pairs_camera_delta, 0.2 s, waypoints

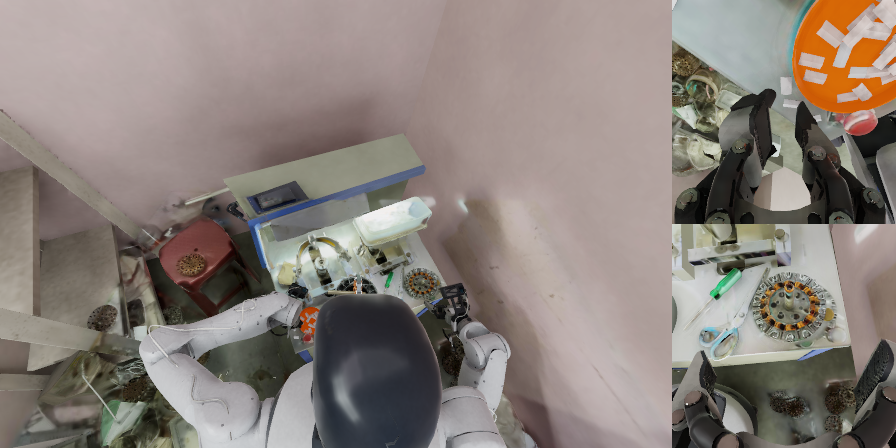R 373 259 1044, -21 -40 89, 97 -22 13, 121. L -163 373 1102, -2 48 88, 92 34 -17, 15. Camera 1184, 2 -48 -88

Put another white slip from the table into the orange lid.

L: position x=-7 y=+7 z=+8 rotation rx=-0.1 ry=-0.9 rz=-0.5 grip=-1
